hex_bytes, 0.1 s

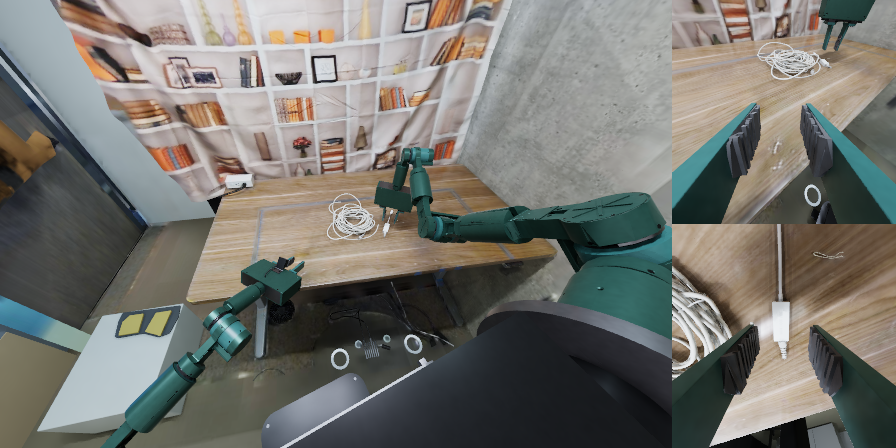R 237 655 690, 0 100 2, 93 0 -37, 43. L -132 618 429, 45 42 79, 88 -4 -48, 34. Base. Head -24 45. Camera 726, 0 71 71, 100 0 0

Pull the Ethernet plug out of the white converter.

8137EB84C80380A7F878A800800800800800800928800800800800800
